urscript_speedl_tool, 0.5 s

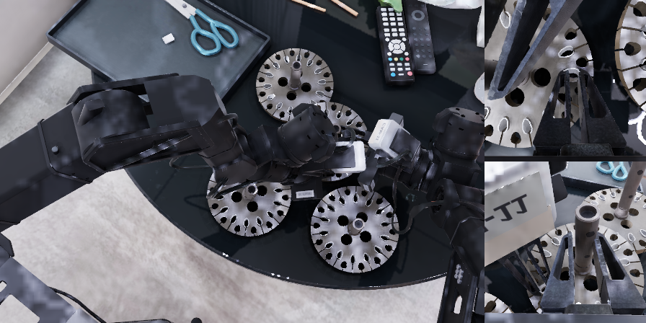R 147 692 306, -83 25 50, 46 -21 86, 17. L 139 744 270, 63 75 21, 5 23 -97, 8. Camera 777, 0 93 35, 100 0 0

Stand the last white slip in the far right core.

speedl(in_tool([0.000, 0.000, 0.000, 0.00, 0.00, 0.00]), a=5) # right
rq_move(240) # right
speedl(in_tool([0.000, 0.005, 0.000, 0.00, 0.01, 0.01]), a=5) # left
rq_move(196) # left
